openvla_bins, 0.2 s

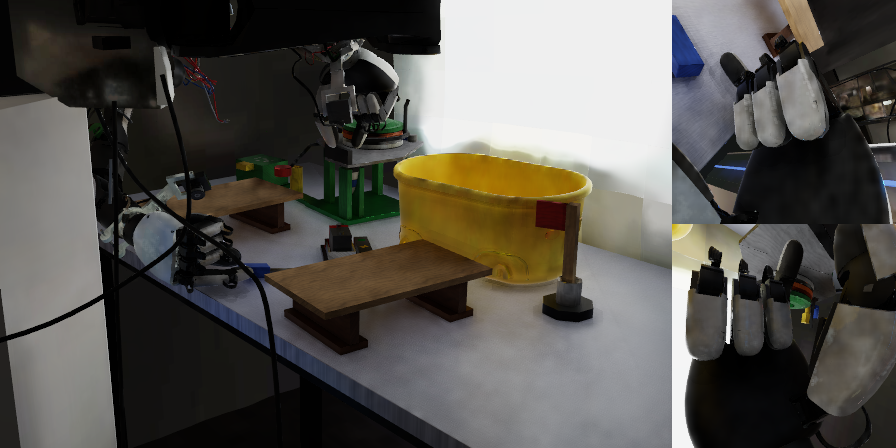R 15 -138 1324, -38 77 51, -79 3 -62, 33, tips 33 103 75, 35 45 80, 22 77 10, 38 76 -3, 52 74 -17. L -141 57 1173, 69 56 47, 37 28 -88, 43, tips 32 -102 75, 33 -33 78, 21 -71 12, 36 -70 -1, 51 -70 -13. Camera 438, 0 -95 -30

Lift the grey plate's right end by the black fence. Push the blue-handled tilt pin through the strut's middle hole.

129 132 129 128 130 128 80 128 128 128 128 128 128 128 128 128 128 128 128 128 128 128 133 132 132 128 128 128 109 128 128 128 128 128 128 128 128 128 128 128 128 128 128 128
